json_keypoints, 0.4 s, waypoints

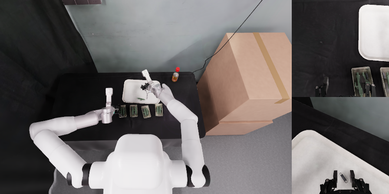R 677 -19 37, 60 38 -70, 53 -85 0, 27. L 461 206 93, 58 5 -81, 8 -100 0, 70. Camera -4 -22 1184, 45 -1 -90, 1 -100 1
{"right": {"points": [604.9, -64.3, 121.8, 664.6, 0.8, 37.2, 689.7, -39.0, 37.4]}, "left": {"points": [390.6, 200.2, 190.1, 464.1, 161.5, 92.7, 457.0, 250.7, 92.9]}}

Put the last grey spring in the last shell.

{"right": {"points": [604.1, -65.5, 102.8, 663.2, 0.3, 18.2, 688.9, -39.7, 18.4]}, "left": {"points": [390.7, 200.3, 190.2, 464.2, 161.2, 92.7, 457.0, 251.2, 92.9]}}
